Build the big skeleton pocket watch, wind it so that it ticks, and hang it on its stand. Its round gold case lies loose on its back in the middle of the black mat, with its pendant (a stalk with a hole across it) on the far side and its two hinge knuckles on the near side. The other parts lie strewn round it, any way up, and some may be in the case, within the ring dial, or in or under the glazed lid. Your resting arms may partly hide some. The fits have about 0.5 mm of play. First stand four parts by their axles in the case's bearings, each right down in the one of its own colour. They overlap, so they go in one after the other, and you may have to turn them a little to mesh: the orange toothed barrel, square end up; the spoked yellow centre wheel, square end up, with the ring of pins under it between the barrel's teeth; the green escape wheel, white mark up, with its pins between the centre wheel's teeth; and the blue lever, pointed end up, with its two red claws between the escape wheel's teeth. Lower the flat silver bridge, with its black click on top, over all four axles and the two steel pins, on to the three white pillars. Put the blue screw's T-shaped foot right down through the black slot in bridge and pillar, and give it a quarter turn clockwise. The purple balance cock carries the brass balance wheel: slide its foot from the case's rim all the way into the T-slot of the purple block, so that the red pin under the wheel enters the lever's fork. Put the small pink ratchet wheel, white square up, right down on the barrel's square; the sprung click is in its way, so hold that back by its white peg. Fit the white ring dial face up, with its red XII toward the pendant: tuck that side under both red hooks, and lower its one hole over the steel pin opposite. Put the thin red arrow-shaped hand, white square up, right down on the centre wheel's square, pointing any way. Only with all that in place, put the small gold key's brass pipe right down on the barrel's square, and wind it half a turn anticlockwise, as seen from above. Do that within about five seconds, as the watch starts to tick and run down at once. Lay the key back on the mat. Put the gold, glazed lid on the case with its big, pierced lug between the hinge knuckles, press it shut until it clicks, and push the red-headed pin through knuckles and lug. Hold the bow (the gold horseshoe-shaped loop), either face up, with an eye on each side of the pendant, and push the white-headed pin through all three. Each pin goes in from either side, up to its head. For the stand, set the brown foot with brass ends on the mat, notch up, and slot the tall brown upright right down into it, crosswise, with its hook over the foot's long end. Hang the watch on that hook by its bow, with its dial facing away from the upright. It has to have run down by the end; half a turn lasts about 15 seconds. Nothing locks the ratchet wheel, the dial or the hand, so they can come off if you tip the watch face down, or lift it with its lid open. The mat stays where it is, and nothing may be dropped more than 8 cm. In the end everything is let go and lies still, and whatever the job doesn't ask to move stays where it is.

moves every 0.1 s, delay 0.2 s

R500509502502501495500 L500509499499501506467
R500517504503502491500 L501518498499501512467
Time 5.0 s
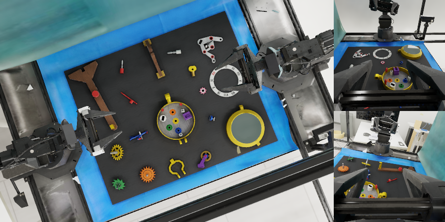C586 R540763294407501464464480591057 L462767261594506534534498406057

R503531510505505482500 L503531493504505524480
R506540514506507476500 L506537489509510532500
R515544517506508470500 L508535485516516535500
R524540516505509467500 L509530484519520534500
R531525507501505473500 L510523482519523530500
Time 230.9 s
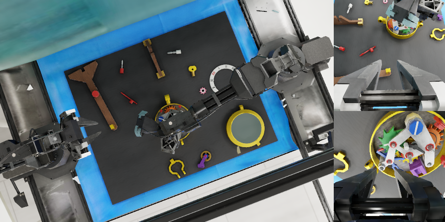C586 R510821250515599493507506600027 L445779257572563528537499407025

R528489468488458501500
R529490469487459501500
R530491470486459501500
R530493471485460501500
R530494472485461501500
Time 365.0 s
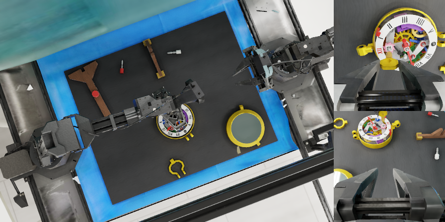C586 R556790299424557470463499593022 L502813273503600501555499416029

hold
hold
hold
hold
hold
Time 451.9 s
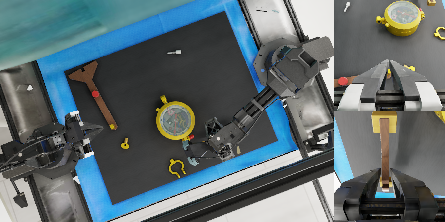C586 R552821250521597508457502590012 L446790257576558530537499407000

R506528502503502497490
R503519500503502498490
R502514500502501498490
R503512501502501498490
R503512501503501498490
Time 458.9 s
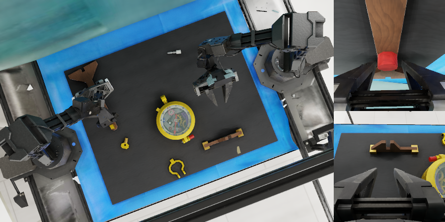C586 R548806279531552420407499463024 L425836298475587543414500450042

L501500500500500499472
L502499500500501499475
L501499500500501499475
L501500500500500500475
L501494500
L501488500501501499490
L501484500
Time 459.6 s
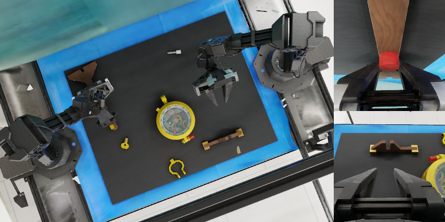C586 R548806279531552420407499463024 L425836298475587543414500449026

L501483501
L500489500
L500493500
L501495501
L501496501
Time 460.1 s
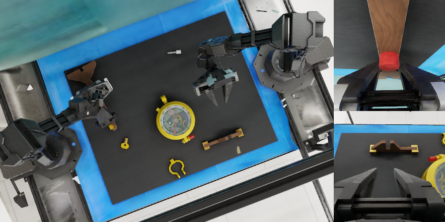C586 R548806279531552420407499463024 L425832298476587543414501449026

L501496501
L501496501
L501497501
L501498500
hold
hold
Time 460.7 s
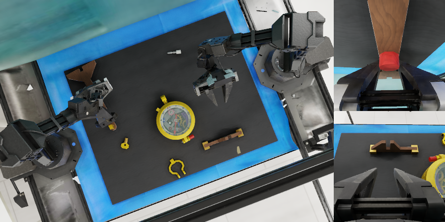C586 R548806279531552420407499463024 L425831299476587544414502450026

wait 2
R496492508499501501500 L510489505502499497490
R490484517 L519478510504498494490
R489471532497505501500 L540469515507494487490
R491463542496508500500 L555467516509491482490
R495463545496509500500 L569468513509488476490
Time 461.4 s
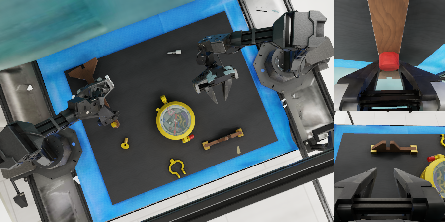C586 R546801284530550419407498464024 L431825302480586547415509447026

R499467543497508499500 L575471510508488473490
R500478534498505500500 L577475505506488472490
R500487526499503500500 L579476502505488472490
R501495514 L581477496502488471490
R501499506500500499500 L581477492501489470490
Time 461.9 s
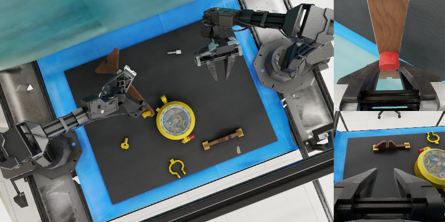C586 R546789300522546414403498474024 L463812306503583556439546436026

L580478487499490469490
L580478483497490469490
L580478477495491469490
L579478473494491469490
L577479468492492469490
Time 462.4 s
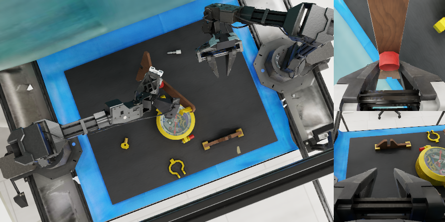C586 R547789302522546414403499474024 L497803301530576558478564427026

L576480464490493469490
L573480459488494470490
L571480455486495470490
L568482449484496471490
L565484446483496471490
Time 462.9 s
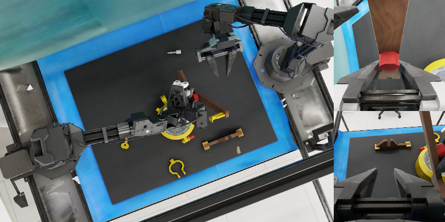C586 R546789302522546414403499474024 L529797285555566552517552416026

L561487441481497473490
L558489438480499474490
L548495442481500478490
L539500448483501481490
L523510465488502489490
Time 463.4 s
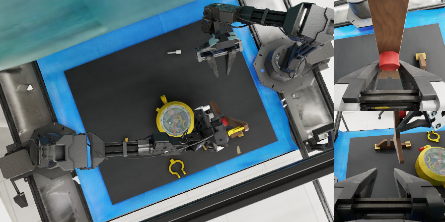C586 R546789302522546414403499474024 L554796260575554538537514408026

L511517477493503495490
L505507492497501497490
L504496498
L502493498
L502493499
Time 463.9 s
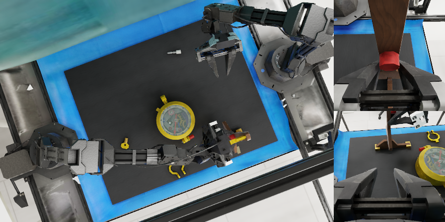C586 R546789302522546414403499474024 L560802251580552531537500407026

L502491499
L502491500
L502491499
L503491499
L502491499
L502492499
L502493499
L501494501
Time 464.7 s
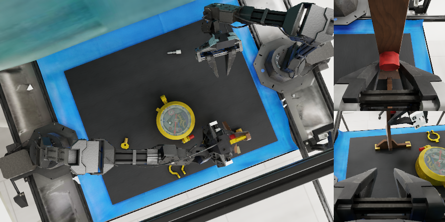C586 R546789302522546414403499474024 L560802251580551531537499407026

L500496500
L500497500
L500496500
L500496500
L500497500
L500497500
L500497501
L500497500
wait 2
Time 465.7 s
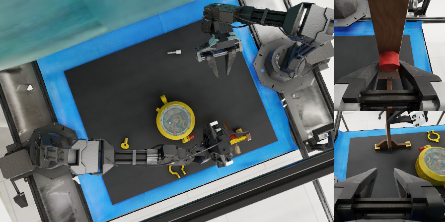C586 R546789302522546414403499474024 L561801251581551531536499407026

hold
hold
L498511501
L495521499
L494528499
L494531499501501503490
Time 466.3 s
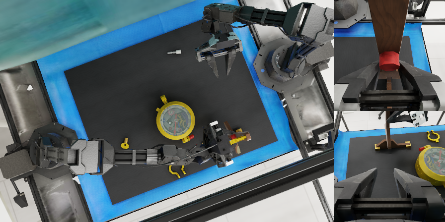C586 R546789302522546414403499474024 L561801251581549531537498407026

L497524499501501503490
L499519499501501502490
L499518499
L498519499500500503490
L498520499500500504490
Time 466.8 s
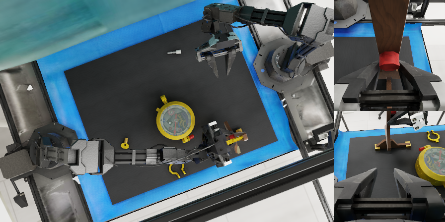C586 R546789302522546414403499474024 L561802251583546531535498407026

L498520499500500504490
L498520499500500503490
L498519499500500503490
L498515500
L498511500
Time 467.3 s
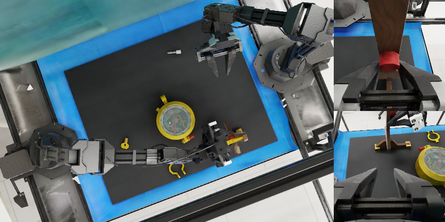C586 R546789302522546414403499474024 L561804251583547531535499407026

L498509499
L498504499
hold
hold
hold
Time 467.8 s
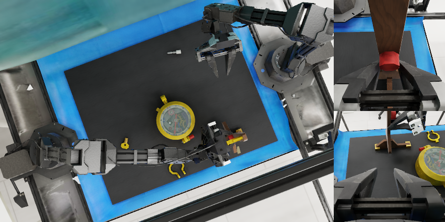C586 R546789302522546414403499474025 L560807250581549531535500406026

hold
hold
hold
hold
hold
hold
hold
L500500499499500500490
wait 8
L500501500499500500490
L500502500
L500503500
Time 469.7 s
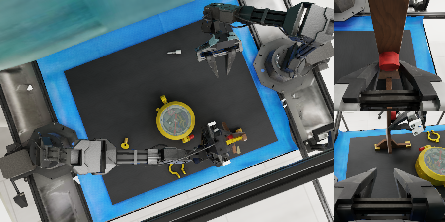C586 R546789302522546414403499474025 L560808250581549530536498407026

L500504501
L500504501
L500504501
L500504501
L499504501
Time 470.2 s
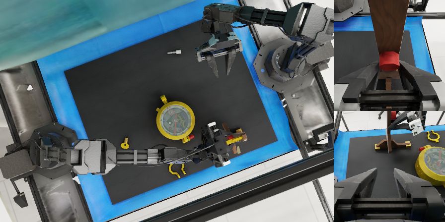C586 R546789302522546414403499474025 L560807250582549530535498406026

L499505501
L500504501
L498508501500500502490
L498511501
L498512501
L498512501
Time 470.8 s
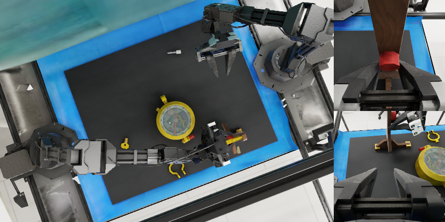C586 R546789302522546414403499474025 L560808250582550530535498406026

L499511500
L499510501
L499511501
L499510501500500500490
L501506501
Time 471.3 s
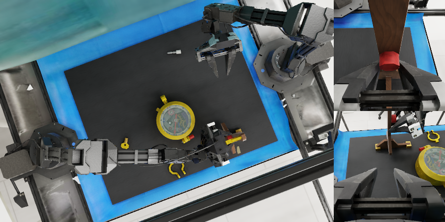C586 R546789302522546414403499474025 L560811250581550530535498406026

L502501501500501499490
hold
hold
hold
L500502502
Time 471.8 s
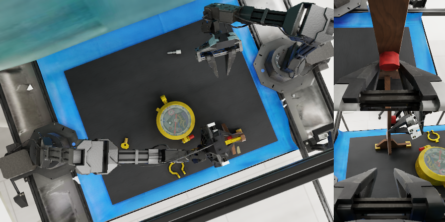C586 R546789302522546414403499474025 L560811249582549528534497406026

L501501501
L500502501
hold
hold
hold
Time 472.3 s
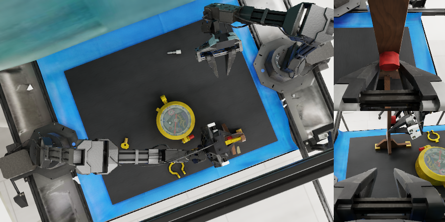C586 R546789302522546414403499474025 L560812249582549528534497406026

hold
L498502502501499501490
L497504503502499502490
L498502504
L500499502501500500490
L500499503
L500499503
L500500503
L500500503
